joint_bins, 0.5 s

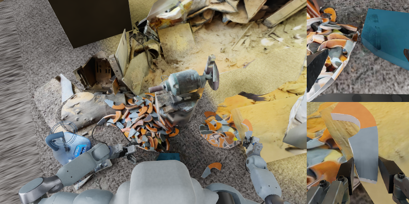R joints -87 33 24 75 70 -2 7, 395 -648 149, 70 -29 -66, -37 -93 1, 34. L joints 40 -25 35 -106 -29 9 31, 321 90 232, 13 -72 -68, -98 -18 0, 101. Camera 0 11 1560, 45 -1 -89, -5 -100 -2

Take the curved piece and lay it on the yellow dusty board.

160 142 117 89 123 127 121 0 128 128 128 128 128 128 128 255
